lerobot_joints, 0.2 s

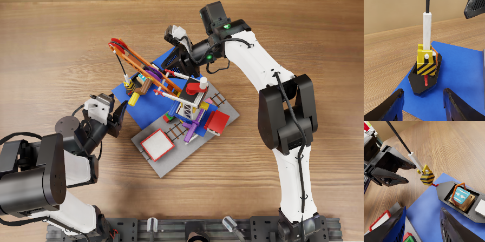R joints 21 136 112 -48 -64 -41, 420 73 145, -19 89 -42, 90 -2 -44, 36. L joints 10 102 12 71 36 12, 350 209 92, 86 -44 -26, -46 -89 1, 38. Camera 29 21 890, 31 1 -95, -1 -100 -1
{"right_j1.pos": 20.9, "right_j2.pos": 136.0, "right_j3.pos": 112.3, "right_j4.pos": -47.9, "right_j5.pos": -63.6, "right_j6.pos": -41.0, "right_grip.pos": 40, "left_j1.pos": 9.6, "left_j2.pos": 102.4, "left_j3.pos": 12.3, "left_j4.pos": 70.7, "left_j5.pos": 35.5, "left_j6.pos": 11.5, "left_grip.pos": 43}

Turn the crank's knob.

{"right_j1.pos": 20.9, "right_j2.pos": 136.0, "right_j3.pos": 112.3, "right_j4.pos": -47.9, "right_j5.pos": -63.6, "right_j6.pos": -41.0, "right_grip.pos": 39, "left_j1.pos": 9.6, "left_j2.pos": 101.0, "left_j3.pos": 11.4, "left_j4.pos": 69.6, "left_j5.pos": 35.6, "left_j6.pos": 11.8, "left_grip.pos": 43}
